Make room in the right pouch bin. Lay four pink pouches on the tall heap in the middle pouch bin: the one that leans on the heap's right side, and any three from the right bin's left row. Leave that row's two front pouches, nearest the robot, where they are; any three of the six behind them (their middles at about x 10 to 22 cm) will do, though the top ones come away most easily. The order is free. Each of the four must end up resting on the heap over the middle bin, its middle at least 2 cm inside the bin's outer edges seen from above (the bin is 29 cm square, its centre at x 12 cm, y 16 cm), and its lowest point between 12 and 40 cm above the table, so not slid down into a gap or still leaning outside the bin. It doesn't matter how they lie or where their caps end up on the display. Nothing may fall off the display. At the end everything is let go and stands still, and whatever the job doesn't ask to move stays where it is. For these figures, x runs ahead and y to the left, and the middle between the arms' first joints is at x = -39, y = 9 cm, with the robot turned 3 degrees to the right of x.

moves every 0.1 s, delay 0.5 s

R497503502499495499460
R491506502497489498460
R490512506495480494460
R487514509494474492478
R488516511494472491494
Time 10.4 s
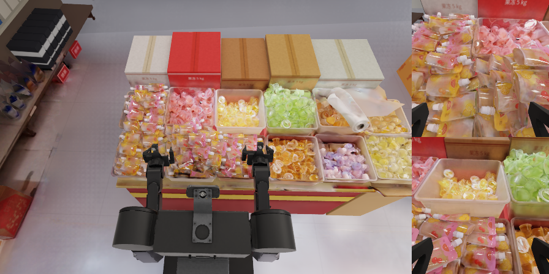C560 R557769392503537593600497499099e567780276 L439771391499537593600499502099e429781275

R487518510493472492500
R487520510492473491500
R488519511493473491500
R487519511493473492500
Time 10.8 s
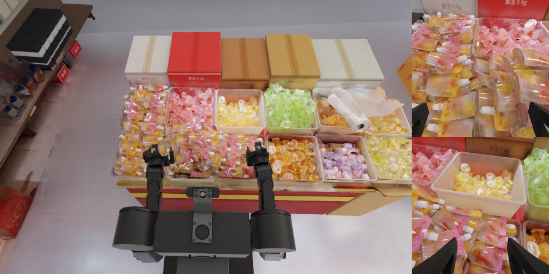C560 R552772394481542589597491525044e577777279 L439771391499537593600499502099e429781275

R489521511492473492500
R490521511492474492500
R490520512492474491500
R490520510492474492500
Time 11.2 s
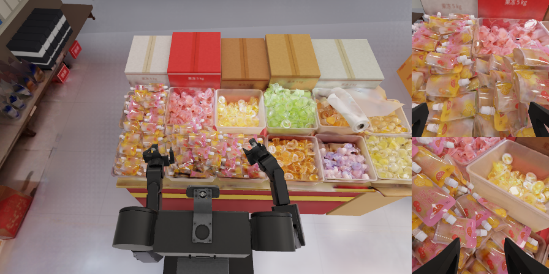C560 R546777396455551573580486558044e592769290 L439771391499537593600499502099e429781275

R490519511492474492500
R493519511492479492500
R488515509493483495500
R485511504495487497500
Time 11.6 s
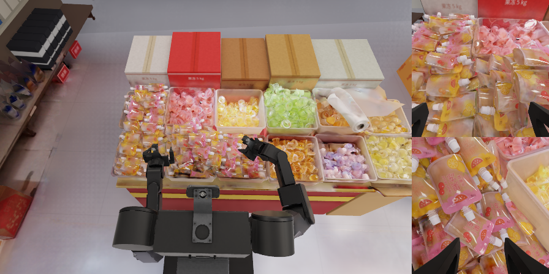C560 R539784399437563546547485587044e599758309 L439771391499537593600499502099e429781275

R488508502496492498500e492480525
R493504501498496499500e498485514
R499503499499497497500
R502501499
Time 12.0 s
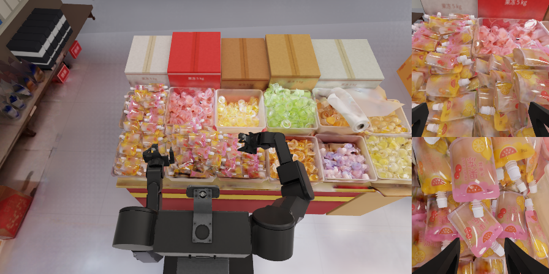C560 R537790403433573514510490599044e597746330 L439771391499537593600499502099e429781275

hold
hold
hold
hold
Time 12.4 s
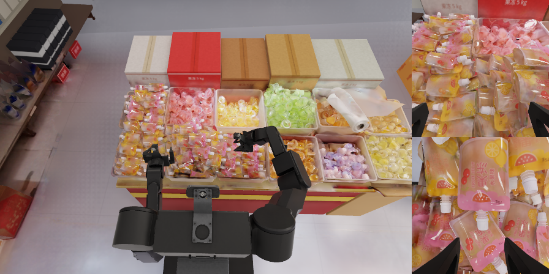C560 R532792403434574507502493600044e594741337 L439771391499537593600499502099e429781275

hold
hold
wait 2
R494510499500501498500
R489517499500501497500
